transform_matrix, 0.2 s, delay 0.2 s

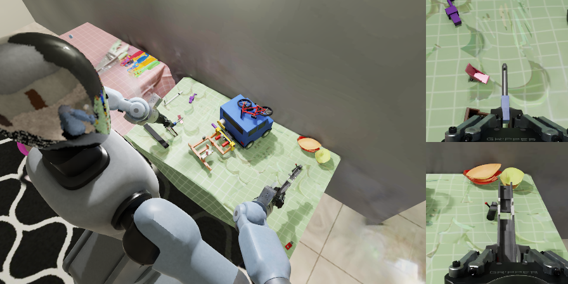R 476 -341 138, 79 -6 -61, -2 -100 7, 24. L 429 277 91, 51 -1 -86, -2 -100 0, 10. Camera -15 -393 1122, 41 36 -84, 67 -75 0
right matrix: 0.614 -0.019 0.789 0.476 0.047 -0.997 -0.061 -0.341 0.788 0.075 -0.611 0.138; gripper: 0.024
left matrix: 0.859 -0.016 0.512 0.429 -0.014 -1.000 -0.007 0.277 0.512 -0.001 -0.859 0.091; gripper: 0.010

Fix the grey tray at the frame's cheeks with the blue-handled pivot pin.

right matrix: 0.605 0.135 0.784 0.470 0.144 -0.988 0.059 -0.297 0.783 0.077 -0.617 0.160; gripper: 0.000
left matrix: 0.854 -0.063 0.517 0.415 -0.054 -0.998 -0.032 0.224 0.518 -0.001 -0.856 0.099; gripper: 0.000
